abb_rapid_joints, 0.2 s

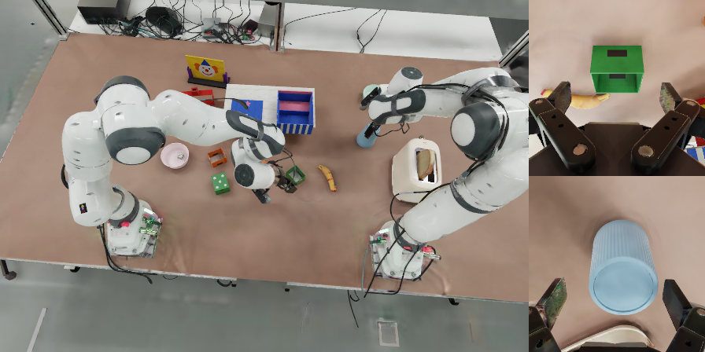R joints 27 3 -16 -147 4 150 -43, 443 -437 98, 0 1 -100, 80 -60 -1, 85. L joints -69 26 -2 -122 96 168 67, 200 -80 83, 38 -44 -82, 75 66 0, 85. Camera -292 -4 1190, 40 2 -92, 8 -100 2
T_ROB_R: MoveAbsJ [27.2,2.8,-16.5,-146.9,3.7,150.4,-43.3], vmax, fine, tool0;
T_ROB_R: g_MoveTo 85.0;
T_ROB_L: MoveAbsJ [-69.0,25.8,-1.5,-121.8,95.9,167.9,67.3], vmax, fine, tool0;
T_ROB_L: g_MoveTo 84.8;

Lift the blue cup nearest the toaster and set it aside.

T_ROB_R: MoveAbsJ [27.3,5.1,-16.3,-145.5,4.0,150.7,-43.4], vmax, fine, tool0;
T_ROB_L: MoveAbsJ [-69.0,26.1,-1.5,-121.5,95.9,168.0,67.2], vmax, fine, tool0;
T_ROB_L: g_MoveTo 85.0;
